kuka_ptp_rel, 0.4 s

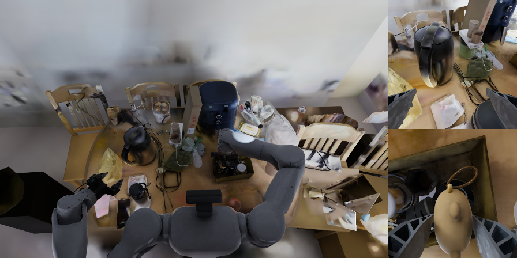R joints -1 -54 -22 -91 -13 -26 65, 413 -125 98, 0 0 -100, 12 99 0, 40. L joints -2 55 6 -127 -63 25 -46, 249 403 305, 75 -32 -57, -37 -93 3, 83. Camera -148 17 1300, 55 2 -83, -1 -100 -2

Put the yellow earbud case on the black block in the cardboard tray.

R: PTP_REL {A1 -1.10, A2 -0.51, A3 -0.38, A4 0.89, A5 -1.08, A6 0.13, A7 -1.10}
R: GRIP(0.0)
